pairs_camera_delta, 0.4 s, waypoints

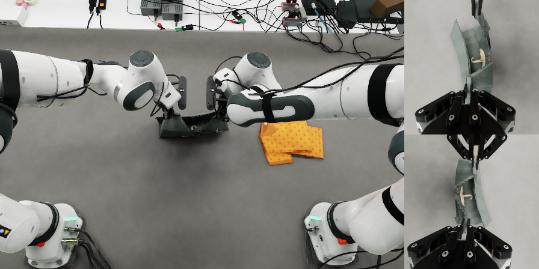R 66 -79 987, -26 37 89, -1 -92 38, 11. L -127 -89 1016, 13 38 92, 2 92 -38, 12. Camera 1023, 3 -39 -92

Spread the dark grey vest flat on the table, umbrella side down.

R: position x=-10 y=-5 z=+28 rotation rx=-0.2 ry=-2.1 rz=+0.6 grip=-11 | L: position x=+9 y=-25 z=+62 rotation rx=-0.3 ry=+1.4 rz=+0.3 grip=-12
